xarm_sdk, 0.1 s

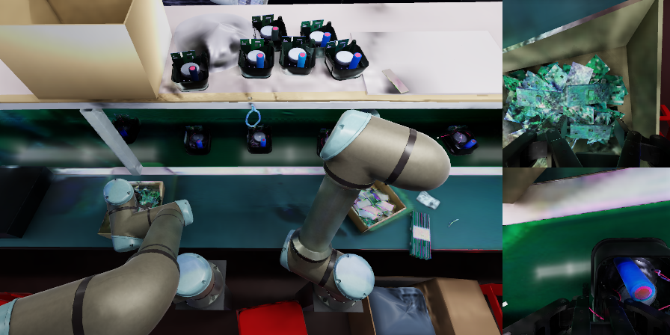R 580 -341 40, 35 -5 -94, 13 99 0, 15. L 227 514 61, 11 29 -95, -97 25 -4, 67. Camera -126 37 1038, 50 2 -86, 2 -100 -2
right.set_servo_cartesian([580.3, -341.2, 39.7, 179.9, 20.5, 172.3])
right.set_gripper_position(148)
left.set_servo_cartesian([226.8, 513.6, 61.0, -177.9, 18.2, -103.7])
left.set_gripper_position(647)

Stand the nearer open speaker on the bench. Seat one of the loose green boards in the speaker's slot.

right.set_servo_cartesian([580.3, -341.0, 36.0, 179.9, 20.3, 172.2])
right.set_gripper_position(152)
left.set_servo_cartesian([226.2, 513.7, 58.4, -178.0, 18.2, -103.8])
left.set_gripper_position(642)
